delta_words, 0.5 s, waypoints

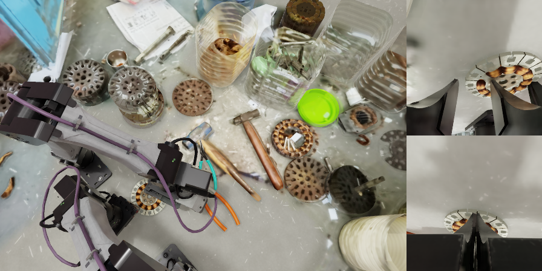R -188 781 51, 13 99 -8, -78 15 60, 0. L -124 784 125, -7 99 -9, -44 -11 -89, 43. Camera 799, 0 94 33, 100 0 0

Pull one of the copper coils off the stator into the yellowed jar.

R left 1 down 11 near 1 tipnear 1 L left 4 down 3 away 3 tipleft 1 close 43
